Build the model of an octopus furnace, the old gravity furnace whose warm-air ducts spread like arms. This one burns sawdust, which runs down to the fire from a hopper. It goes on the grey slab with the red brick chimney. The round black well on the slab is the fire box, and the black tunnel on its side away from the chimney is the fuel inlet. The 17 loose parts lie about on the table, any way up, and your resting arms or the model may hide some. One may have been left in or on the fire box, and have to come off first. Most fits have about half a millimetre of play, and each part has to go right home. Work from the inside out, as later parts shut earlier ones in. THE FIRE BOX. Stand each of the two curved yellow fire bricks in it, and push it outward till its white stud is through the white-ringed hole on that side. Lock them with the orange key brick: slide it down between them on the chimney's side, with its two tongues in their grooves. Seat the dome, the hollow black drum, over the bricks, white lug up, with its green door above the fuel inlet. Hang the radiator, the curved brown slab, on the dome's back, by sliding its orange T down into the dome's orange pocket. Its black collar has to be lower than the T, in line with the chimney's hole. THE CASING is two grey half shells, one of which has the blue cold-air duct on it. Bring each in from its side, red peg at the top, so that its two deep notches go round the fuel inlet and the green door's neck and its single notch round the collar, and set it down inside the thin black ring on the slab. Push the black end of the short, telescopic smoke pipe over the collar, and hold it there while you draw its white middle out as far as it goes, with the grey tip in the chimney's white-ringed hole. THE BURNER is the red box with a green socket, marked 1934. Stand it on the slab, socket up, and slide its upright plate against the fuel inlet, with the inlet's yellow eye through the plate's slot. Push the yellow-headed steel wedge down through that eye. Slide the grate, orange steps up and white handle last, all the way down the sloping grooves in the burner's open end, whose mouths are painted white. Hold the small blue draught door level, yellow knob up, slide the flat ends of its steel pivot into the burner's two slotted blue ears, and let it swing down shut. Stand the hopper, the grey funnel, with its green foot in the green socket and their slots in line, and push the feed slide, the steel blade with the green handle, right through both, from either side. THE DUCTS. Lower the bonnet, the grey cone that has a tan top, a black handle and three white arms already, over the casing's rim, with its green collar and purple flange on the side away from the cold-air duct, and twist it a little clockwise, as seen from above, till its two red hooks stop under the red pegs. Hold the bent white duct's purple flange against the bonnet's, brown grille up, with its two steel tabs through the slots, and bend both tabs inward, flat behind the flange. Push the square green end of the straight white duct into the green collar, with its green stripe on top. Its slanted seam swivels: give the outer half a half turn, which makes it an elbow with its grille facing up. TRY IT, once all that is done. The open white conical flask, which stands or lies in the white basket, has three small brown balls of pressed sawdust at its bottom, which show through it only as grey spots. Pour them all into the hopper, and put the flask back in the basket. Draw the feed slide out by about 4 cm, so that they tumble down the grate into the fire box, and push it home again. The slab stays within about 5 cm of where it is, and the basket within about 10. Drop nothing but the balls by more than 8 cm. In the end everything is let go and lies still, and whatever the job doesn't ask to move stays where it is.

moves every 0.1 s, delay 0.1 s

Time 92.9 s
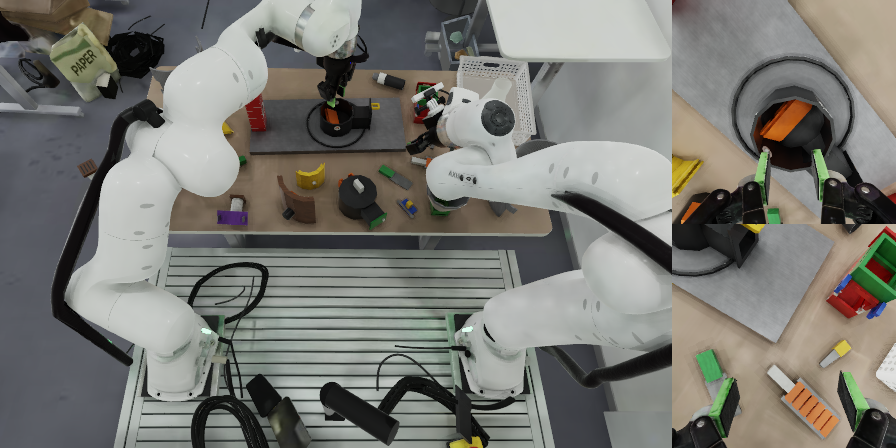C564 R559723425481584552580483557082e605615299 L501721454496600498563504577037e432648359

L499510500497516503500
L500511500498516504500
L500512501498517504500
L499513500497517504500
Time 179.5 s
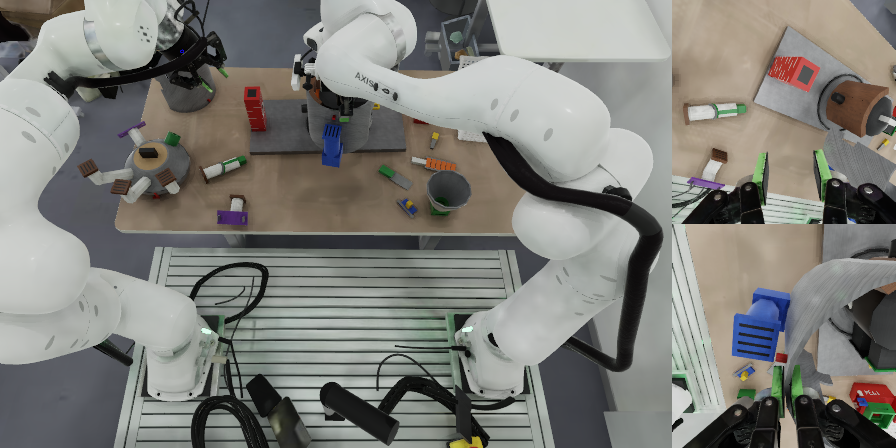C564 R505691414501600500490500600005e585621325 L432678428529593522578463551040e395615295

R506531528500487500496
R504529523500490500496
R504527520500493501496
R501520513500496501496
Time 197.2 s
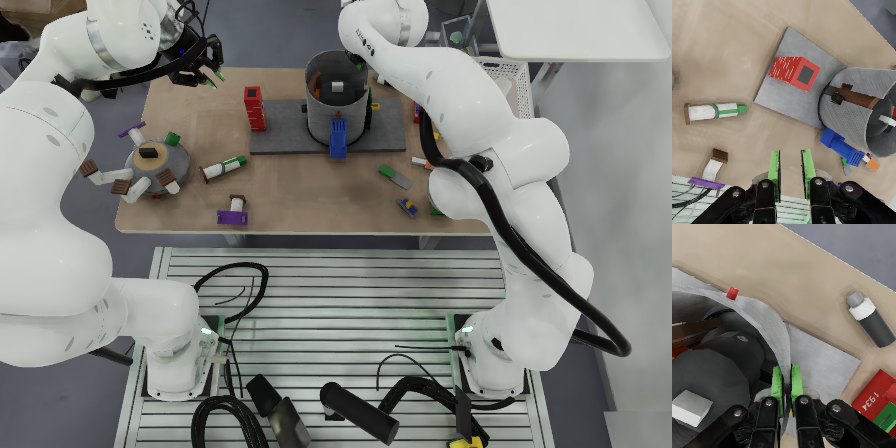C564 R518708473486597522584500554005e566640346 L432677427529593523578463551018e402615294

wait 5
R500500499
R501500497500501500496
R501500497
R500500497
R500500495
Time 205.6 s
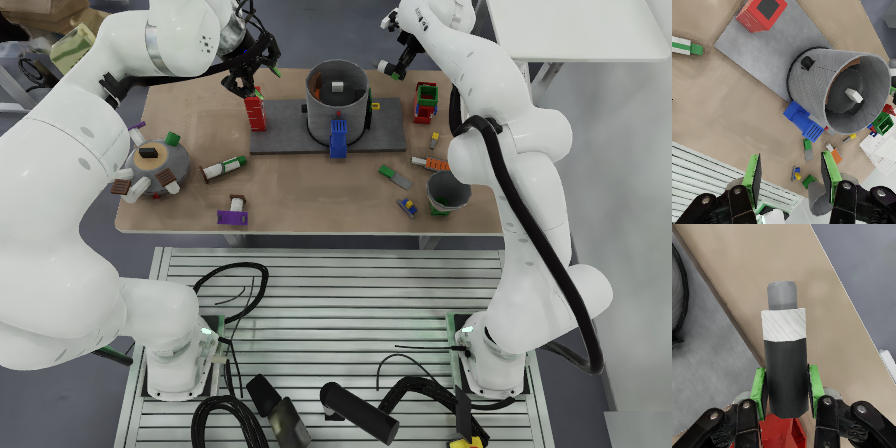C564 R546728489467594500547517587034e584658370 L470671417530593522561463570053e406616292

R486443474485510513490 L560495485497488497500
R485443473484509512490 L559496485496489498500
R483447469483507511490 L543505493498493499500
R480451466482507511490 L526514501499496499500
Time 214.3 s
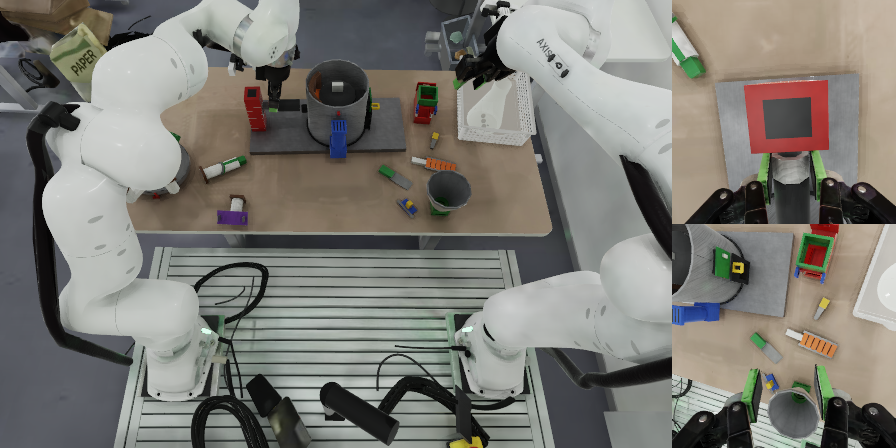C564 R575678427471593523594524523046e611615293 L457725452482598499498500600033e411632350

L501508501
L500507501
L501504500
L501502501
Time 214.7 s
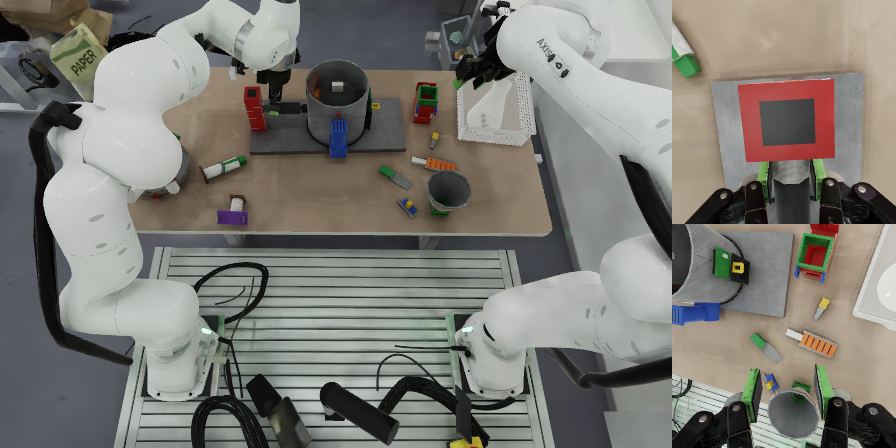C564 R575678427471593523594524523046e611615293 L457728452482598499498500600033e412633351

L504501501
L506501501
L508501501
L508501501
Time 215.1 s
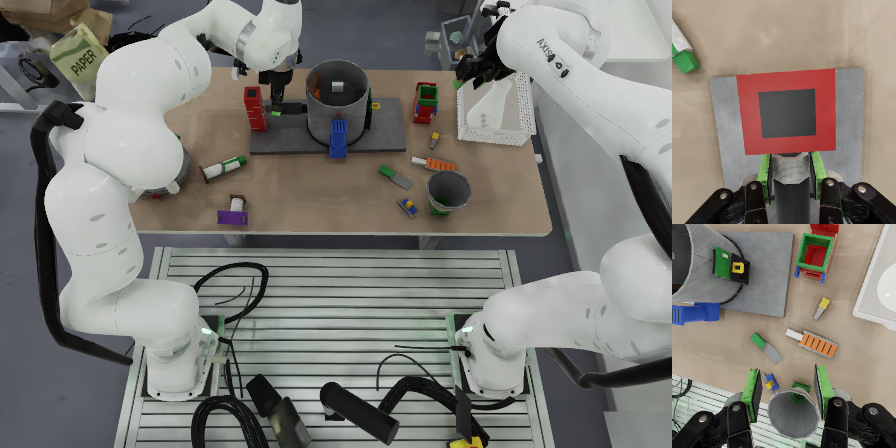C564 R575678427471593523594524523046e611615293 L458728452482598499498500600033e412633351

L510500501
L510500500
L508500500
L505500501
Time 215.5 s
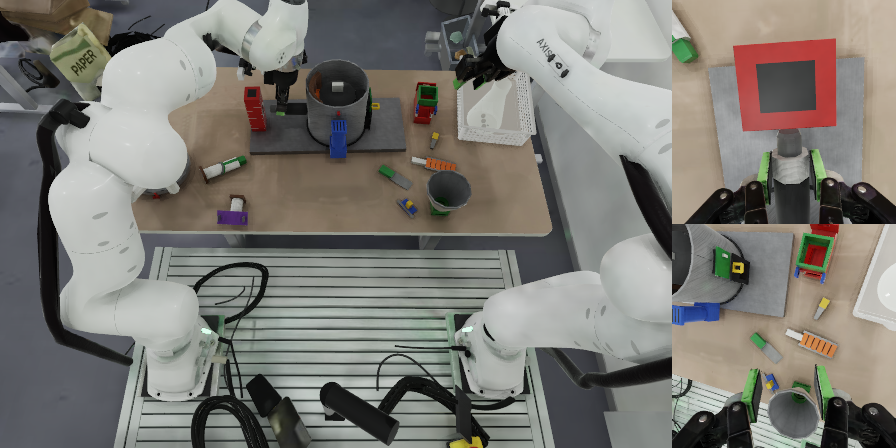C564 R575678427471593523594524523046e611615293 L462728452482598500498500600033e413634352

L504500501
L503500501
L503500501
L503500501
L503500501
L503500500
L503500500
L503500500
R510500483499499493500 L503500500
R520500467499497486500 L503500500
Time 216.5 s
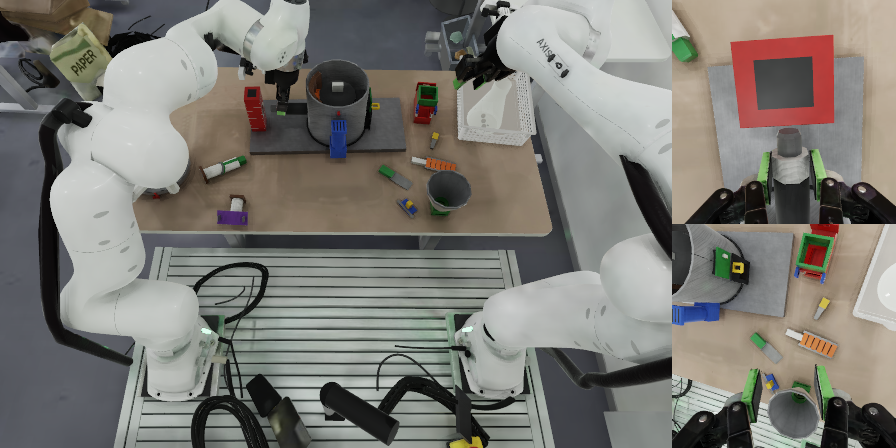C564 R575678427472593522595523523046e610616292 L462728453482598499497500600033e414634352

R507502461500495478500 L503500500
R488506468502494474500 L503500500
R459514488504493473500 L503500500
R447515500505493476500 L503500500
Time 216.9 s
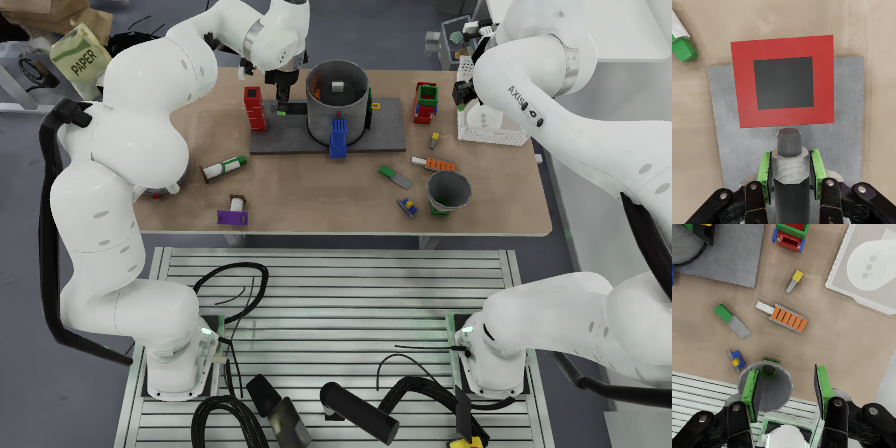C564 R574680414500597523594492532046e609617285 L462728453482598499497500600033e414634352

R440514508506492479500 L503500500
R441514509507491479500 L503500500
R441511509509489481500 L503500500
R440512508510489481500 L503500500
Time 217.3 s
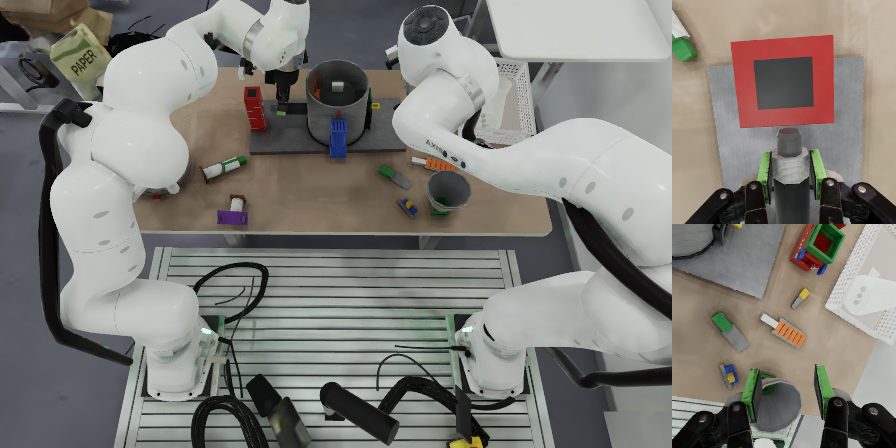C564 R549686415525590535582461543046e601616294 L462728453482598499497500600033e414634352

R440512509510488483500 L503500500
R439512509511487484500 L503500500
R440511510511486485500 L503500500
R439511509512485486500 L503500500
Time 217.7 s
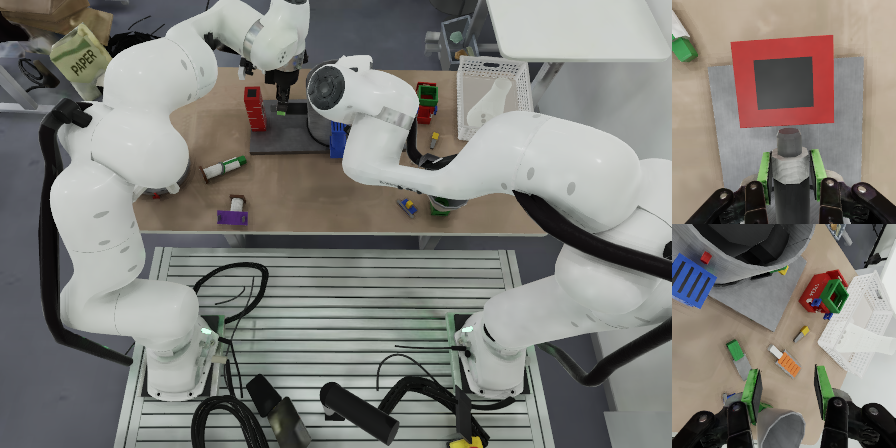C564 R523692416535576554560437550046e592617308 L462728453482598499497500600033e414634352

R441511510512485488500 L503500500
R445510510512484490500 L503500500
R447515512511482490500 L503500500
R447520516511480491500 L503500500
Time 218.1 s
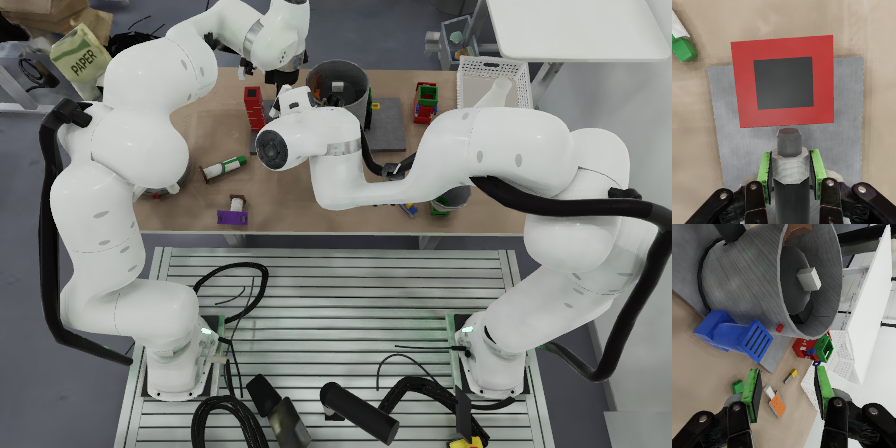C564 R498698419531560574535421550046e582622324 L462728453482598499497500600033e414634352

R455532525512479492500 L503500500
R463538532512477493500 L503500500
R475542535510478494500 L503500500
R481539535508481496500 L503500500
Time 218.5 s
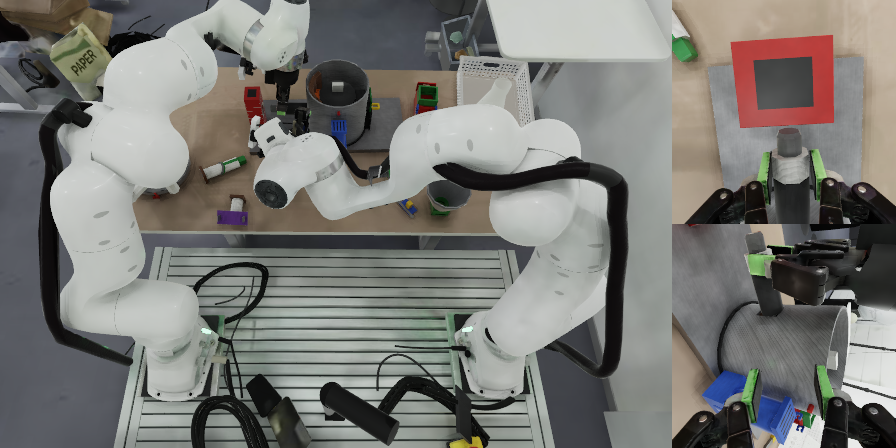C564 R480712428510545589509411544046e574629335 L462728453482598499497500600033e414634352

R488528534505488498500 L503500500
R492521533503493499500 L503500500
R495510527502497500500 L503500500
R497506520 L503500500
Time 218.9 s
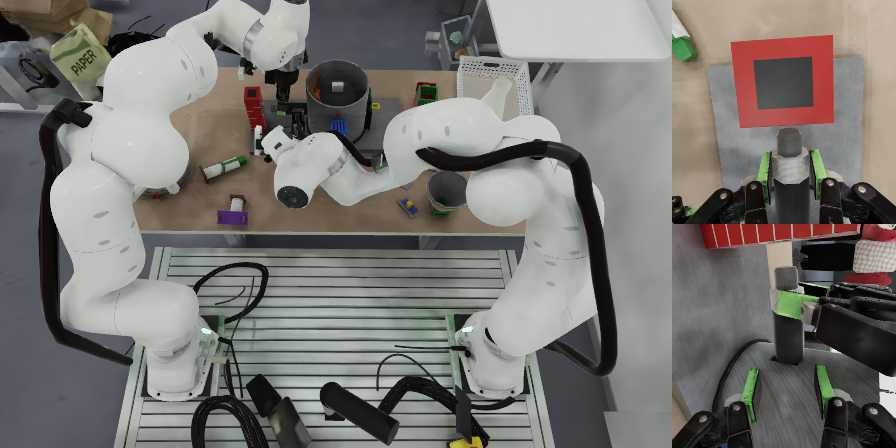C564 R476725441497539592499408539046e571636344 L462728453482598499497500600033e414634352

R499501510 L503500500
R499498504 L503500500
R500497500 L503500500
R500497501 L503500500
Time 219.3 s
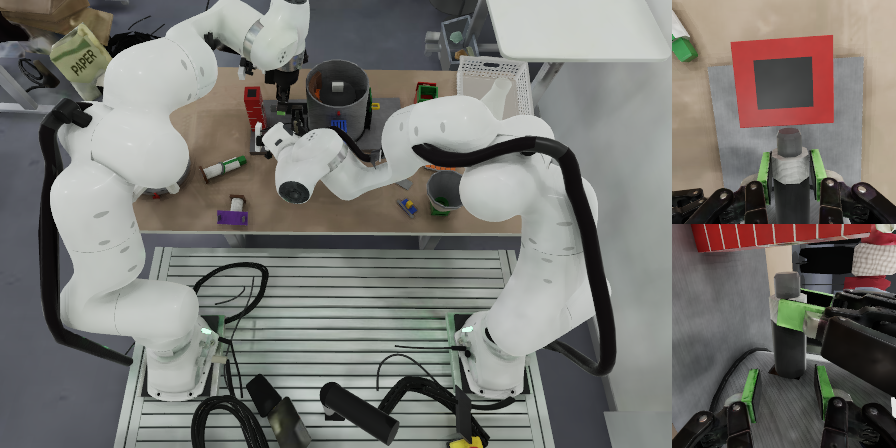C564 R475726444496539592499408539046e570638346 L462728453482598499497500600033e414634352

R501498501 L503500500
L503501500
L503501500
L503500500
L503500500
R500503508 L503500500
R499506516500500502500 L503500500
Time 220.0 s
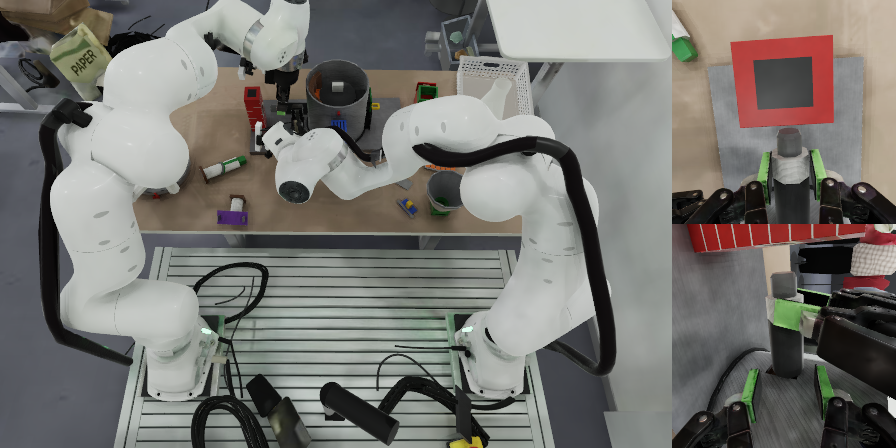C564 R475726445497538592499408538046e570638347 L462728453482598499497500600033e414634352

R498509522 L503500500
R498509521 L503500500
R498506515 L503500500
R497505511 L503500500
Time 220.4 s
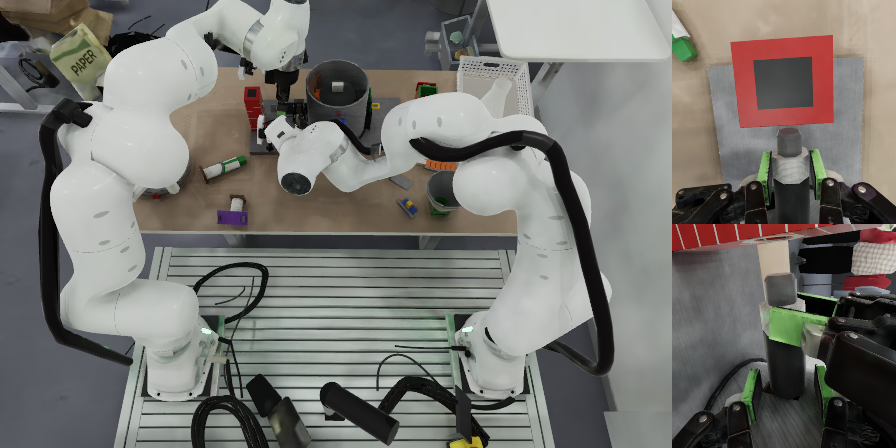C564 R475729452496538592501408538046e570642350 L462728453482598499497500600033e414634352

R498503507 L503500500
R498502505 L503501500
R499501502500500500460 L503501500
R499501501500500500460 L503500500
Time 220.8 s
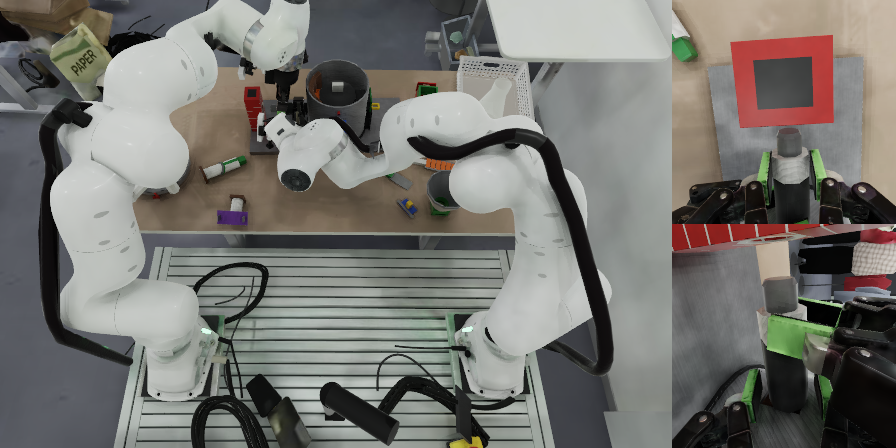C564 R475730455496538592501408538044e569644352 L462728453482598499497500600033e414634352

R499501501500500499460 L503500500
R499500501500500500465 L503500500
R499500501500500500465 L503500500
R499500501500500500465 L503500499
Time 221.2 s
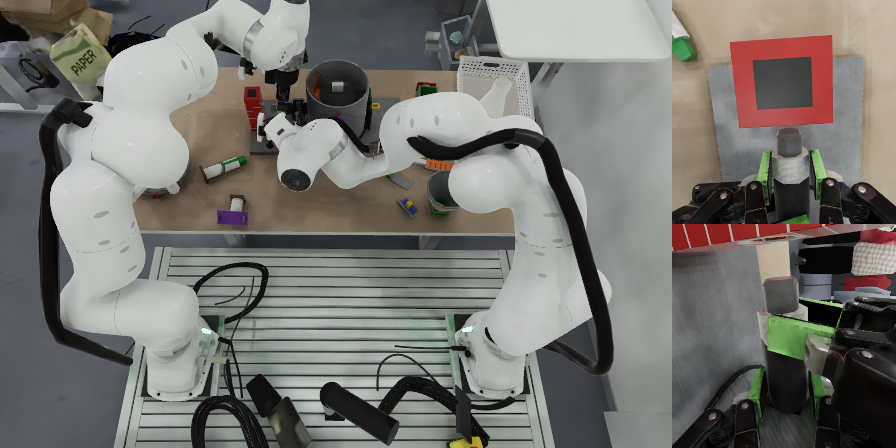C564 R475730455496538592501408538036e569644352 L462728453482598499497500600033e414634352

L503500499
L503500499
L503500499
L503500499
R501500500 L499500499
R503500500 L495501498
R503500500 L491501498
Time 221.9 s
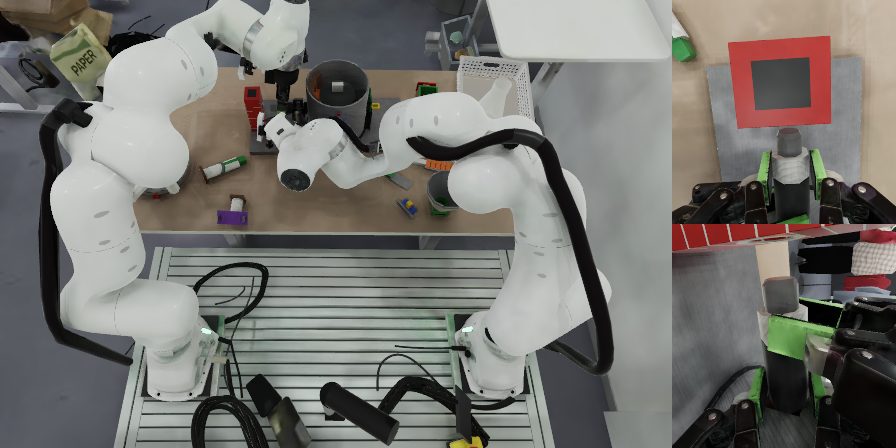C564 R475730455496538592501408538036e569644352 L462728453482598500497500600033e413634352

R503500500 L488500498
R504500500 L486500499
R504500500 L486500499
R504500500 L486500499
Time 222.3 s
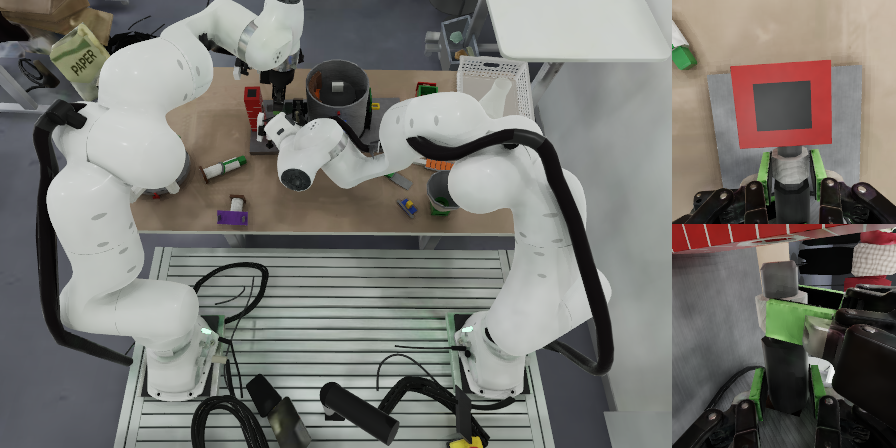C564 R475730455496538592500408538036e569644352 L459728453482598500497500600033e412633351

R503500500 L486500499
R503500500 L486500499
R503500500 L486501499
R503500500 L488501499
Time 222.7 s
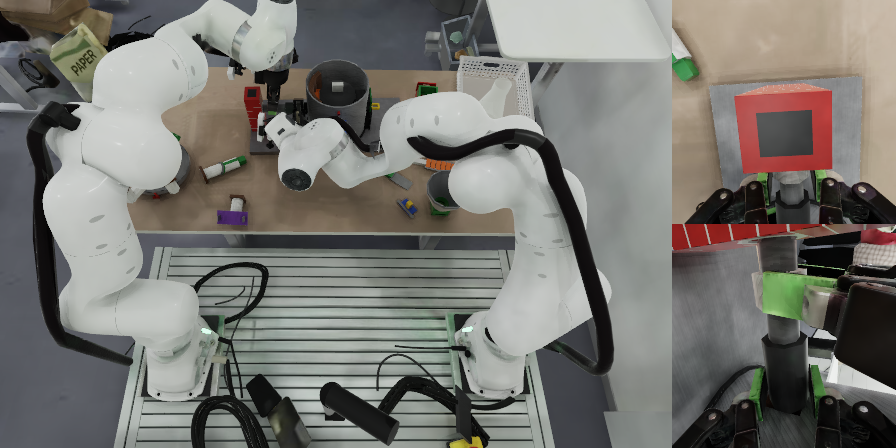C564 R475730455496538592500408538036e569644352 L455728453483599500497500600033e411632350

R503499501 L489500499
R503499501 L490500500
R503499501 L490500500
R503499501 L490500500
R503499501 L490500500
R503499501 L490500500
R503499501 L490500500
R503499501 L489500500
R503499501 L487500500
R503499501 L487500500
R503499501 L487500500
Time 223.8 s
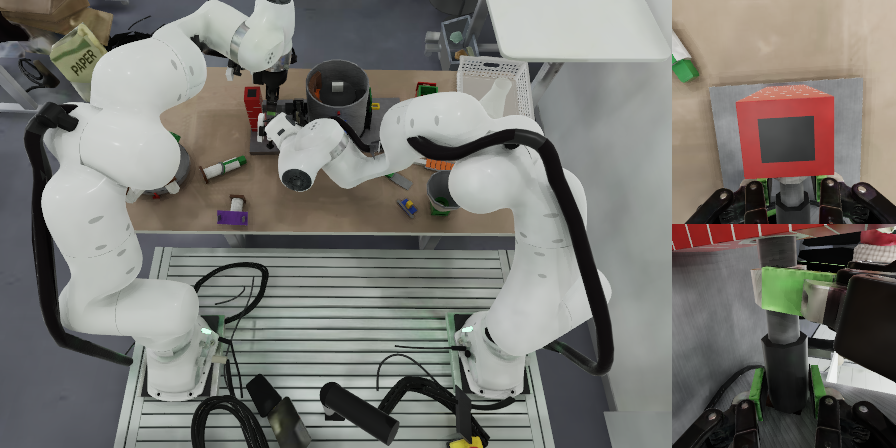C564 R475730455495538592500408538036e569644352 L455729452484599500497500600033e411632350

R503499501 L488500500
R503499501 L488499500
R503499501 L488500500
R503499501 L488500500
R503499501 L488499500
R503499501 L488499500
R503499501 L489500500
R503499501500500499490 L489501499
R503500501 L489501499500499501490
R502500501 L490501499
R502500501 L494501499
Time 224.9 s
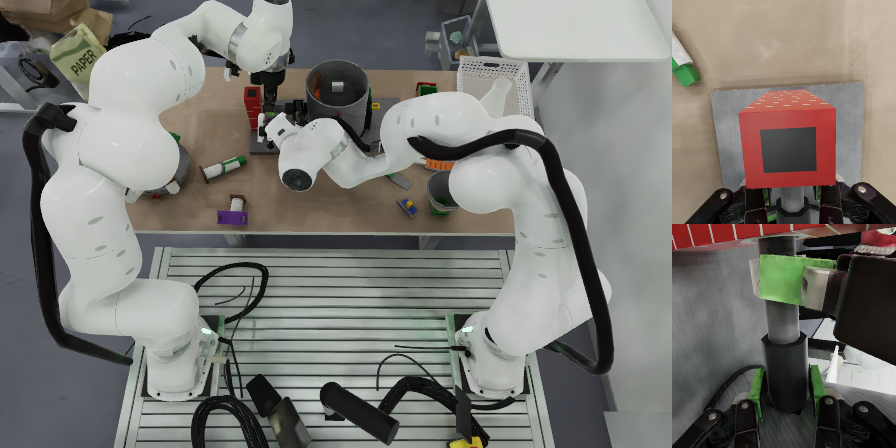C564 R475730455495538592499408538036e569643352 L453729452483599500497500600033e411631349

R502500501 L495501499
R502500501 L495501499
R502500501 L495501499
R502500501 L495501499
R502500501 L495501499
R502500501 L495501499
R502499501 L495501499
R502500501 L497501499
R502500501 L499500500
R502499501 L499500500500500500524
R502500501 L499500500500500500524
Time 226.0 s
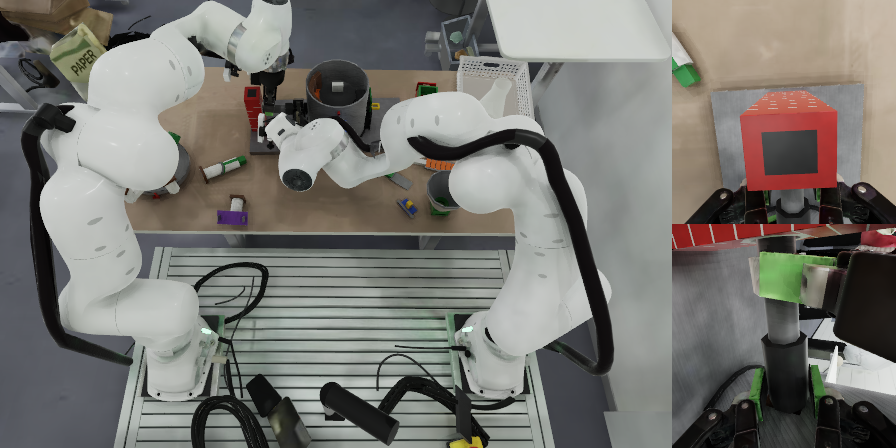C564 R475730455495538592499408538036e569643352 L453729452483599500496500600033e411631349

R502500501 L499500500500500500524
R502500501 L500500499500500500516
R501500501 L501499499500501500507
R501500500
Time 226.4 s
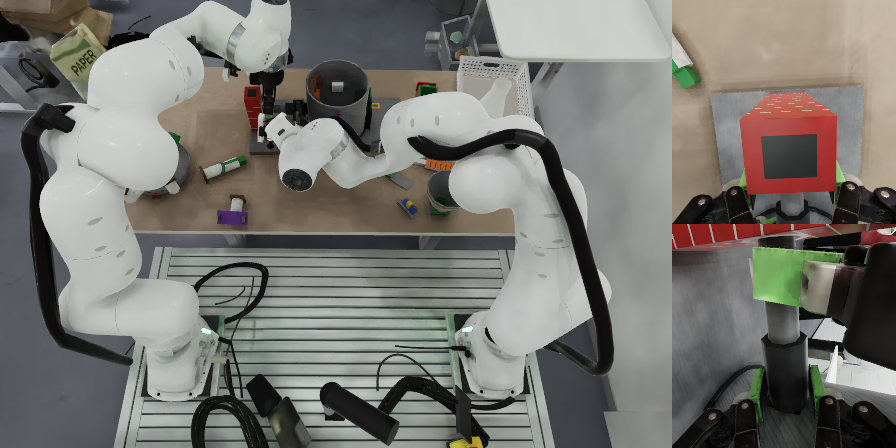C564 R475730455495538592499408538036e569643352 L453729452483599500496500600057e410631349

R501500500500500500524
R501500501500500500524
R501500500500500500524
R497500498500500500516
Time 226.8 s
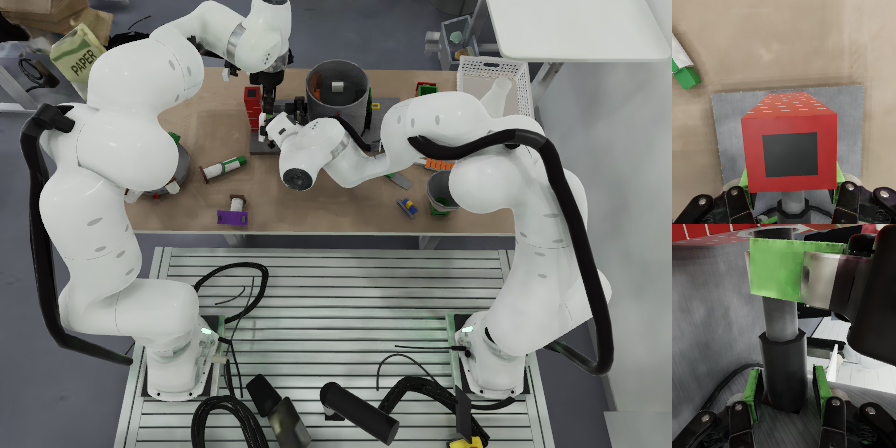C564 R476730456496538592499408538048e569643352 L453729452483599500497500600056e410631349

R496499497500499500507
hold
hold
hold
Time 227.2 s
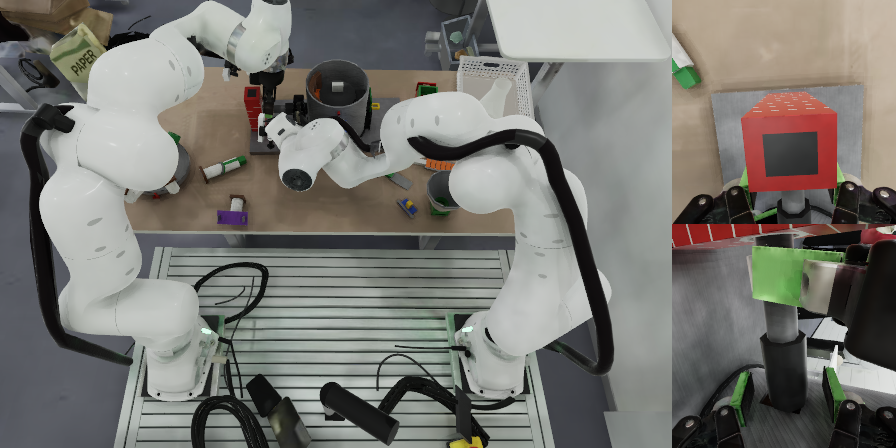C564 R475730455495538592499408538060e569643352 L453728452483599500497500600056e410631349

hold
hold
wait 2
L502492500
L503483500
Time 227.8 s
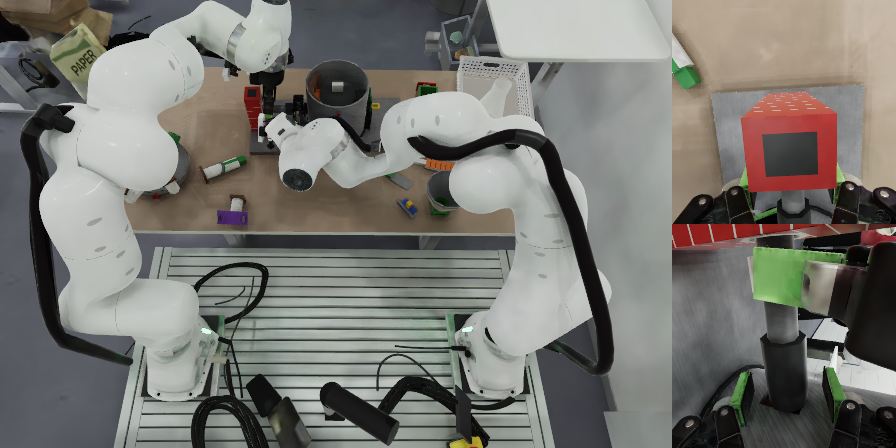C564 R475730455495538592499408538060e569643351 L453728452483599500497499600056e410631348

R501497493 L504468499499501499500
R501494486 L505461498499503498500
R501489476 L502459497500510496500
R502487471 L499461495501517493500
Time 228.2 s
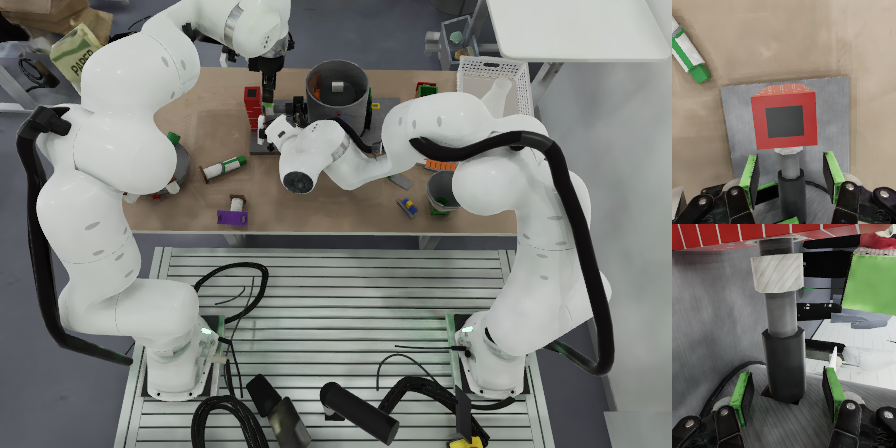C564 R475728451494538592499408538060e570641349 L455716452486599501502499600056e410629345

R502479472498503503523 L489465488503520491500
R502472476495504506523 L482468483504522491500
R502463486492505508519 L480474477504521492500
R502460492490505510510 L482475478504520492500
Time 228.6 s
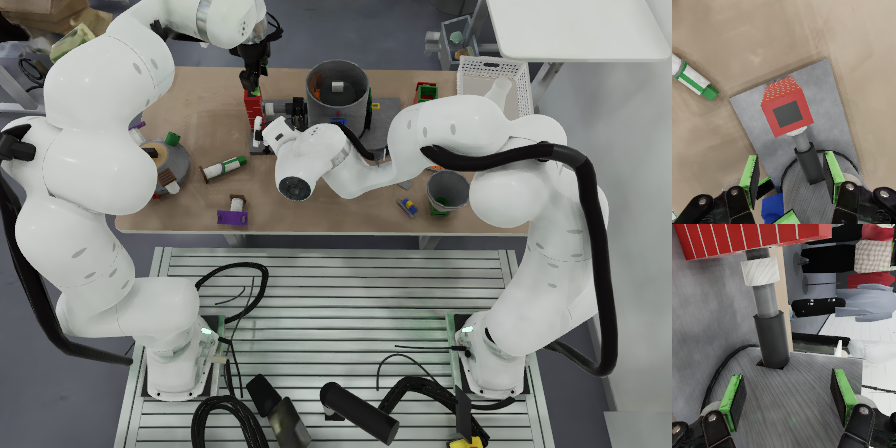C564 R475718441496542591506409542077e573633342 L450701448498600508531493595056e407621332

R504452499488507513500 L481476478505520492500
R504447500486509515500 L480476478506520492500
R516452503484511515500 L479476477507520493500
R526461506484512516500 L480476478507520493500
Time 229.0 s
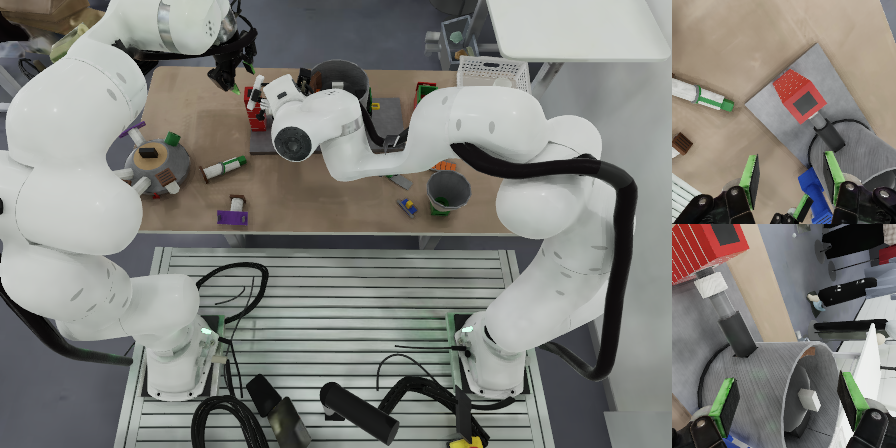C564 R478697441496556583529421554082e580626334 L442690439512598514557481580056e407616314

R545478511484513516500 L479476478508520493500
R556488514484513516500 L479475477509520493500
R562499514483514514500 L484479479507516495500
R561500515484514513500 L488484483506512496500
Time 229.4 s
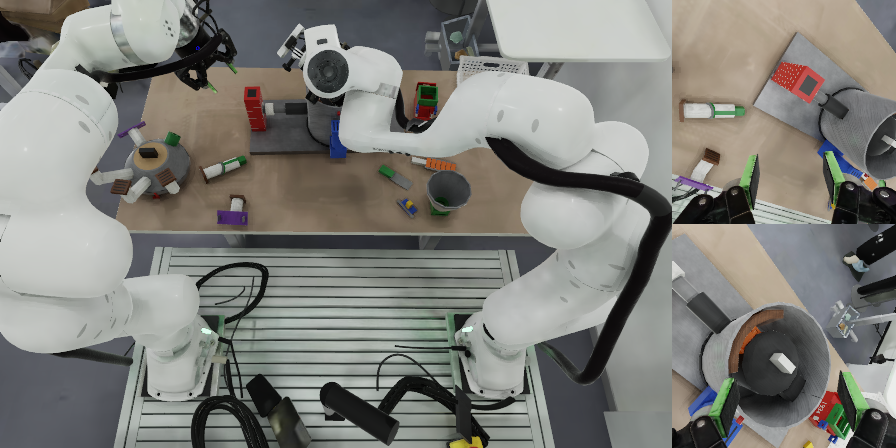C564 R498688447498573568557445561082e588621328 L434680431525595521575468558056e407615299

R560502514485515512500 L496493493503506498500
R562501515486515512500 L499498498
R562500515485516510500 L502500500
R560500515485516510500
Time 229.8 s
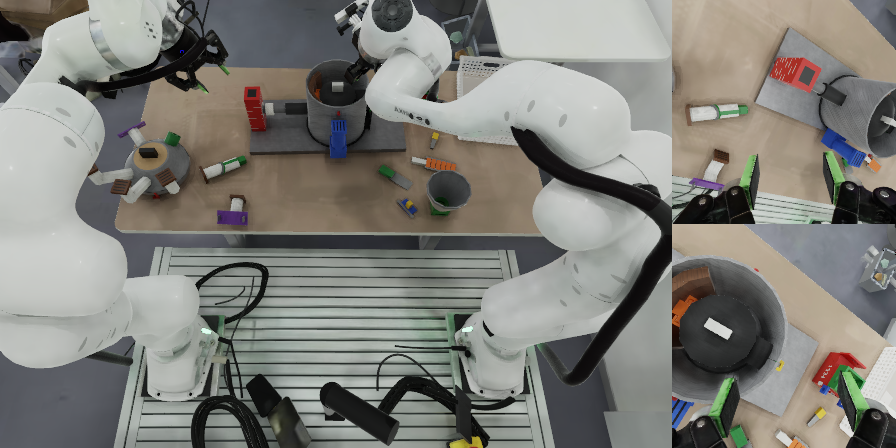C564 R524689454498586552578469554082e594619325 L432678427528593523578464550056e406615293

R559499516485517509500
R560500517486517508500
R559504517485518507500
R556507516484520507500
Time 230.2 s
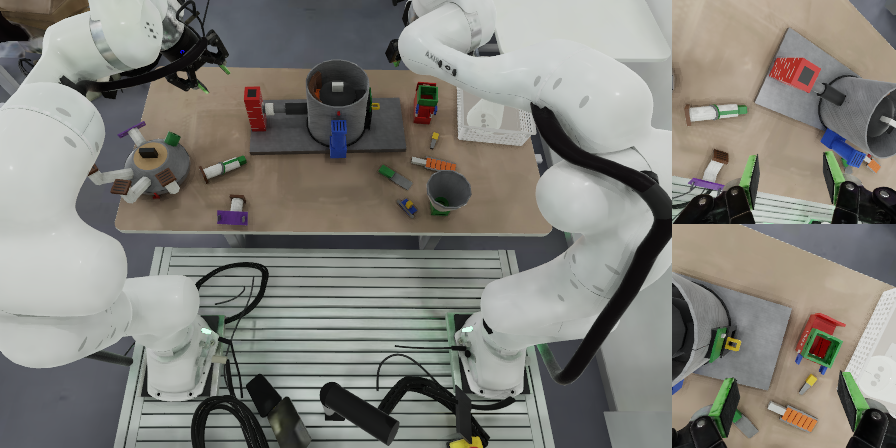C564 R551689462499594533593488535082e598621330 L432678428528593523578464550056e406615293

R543525513483521505500
R530538510484521504500
R510555505486520503500
R502561502487519502500
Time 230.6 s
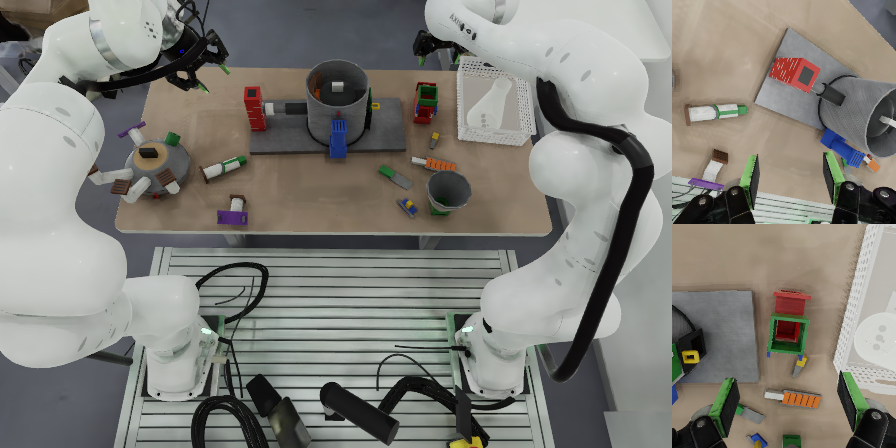C564 R569702466500600510600499506082e601627344 L432677428529593523578464550056e406615293

R496551500491512501500
R496537502496505500500
R499512501
R499502499
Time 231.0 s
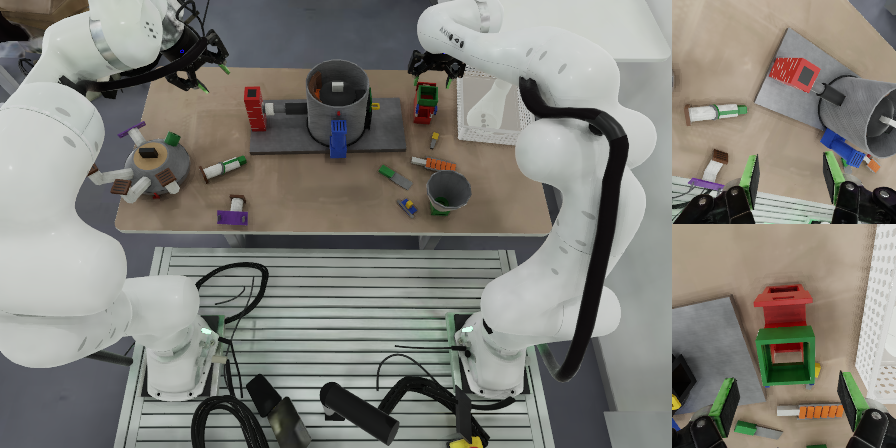C564 R568722466500600499600500491082e601634354 L432677428529593523578464550056e406615293

hold
hold
hold
hold
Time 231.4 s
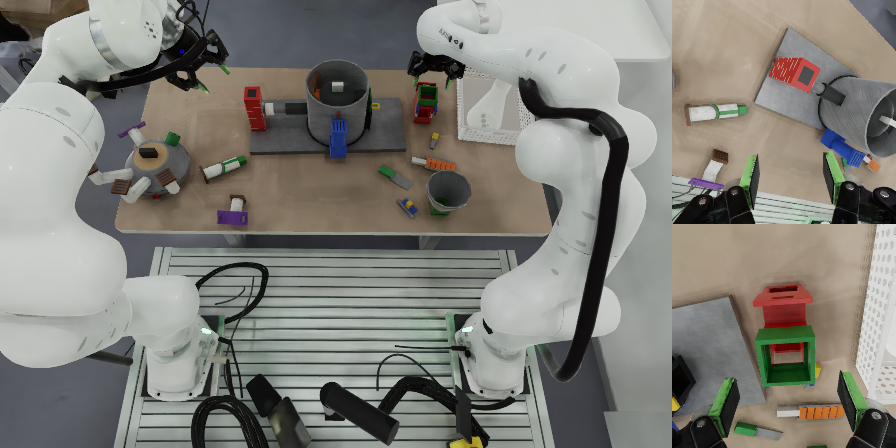C564 R568721466500600499600500491082e601634354 L432677428529593523578464550056e406615293

hold
R499509501
R500517501
R499523501
R500521501
R500515501
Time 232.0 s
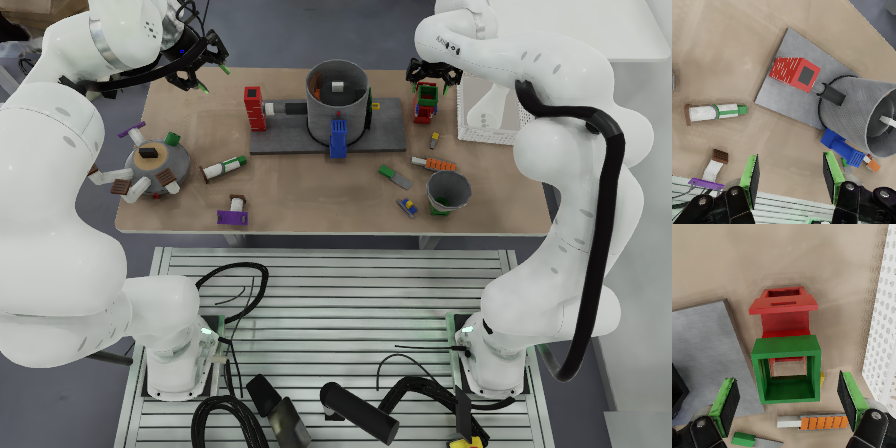C564 R568728466500600499600500490082e601635355 L432677428529593523578464550056e406615293

R500513501
R500508501
R500504501
R500501501501499500460
